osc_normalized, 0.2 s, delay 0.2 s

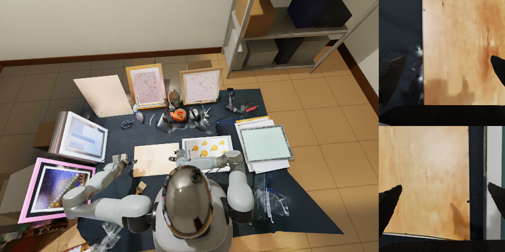R 369 105 127, 38 24 -90, 0 -97 -26, 92. L 365 491 122, 37 -15 -92, 1 -99 16, 92. Camera 60 -11 1523, 39 -2 -92, -7 -100 -1

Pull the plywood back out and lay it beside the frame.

done
